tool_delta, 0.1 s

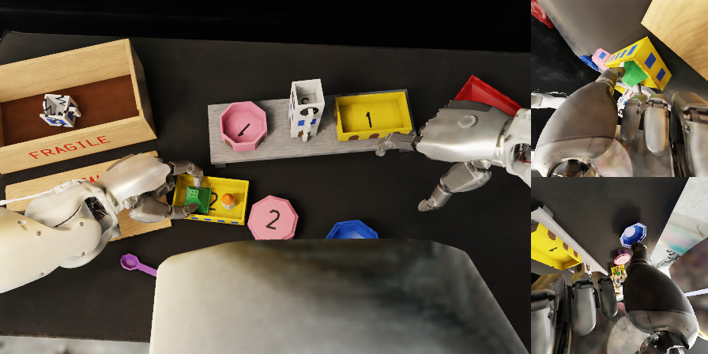R 222 630 199, -18 98 -11, 52 0 -86, 89, tips -68 -38 200, -69 -145 201, -28 -75 100, -8 -78 93, 10 -86 82. L -125 737 195, 63 77 -8, 12 1 99, 28, tips -47 78 195, -46 115 196, -26 77 97, -6 79 93, 13 86 84. Camera 783, 0 96 30, 100 0 0

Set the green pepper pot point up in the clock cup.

R500500500500500500503t500499500i500500500 L501500501500500500472t501503499i501497499
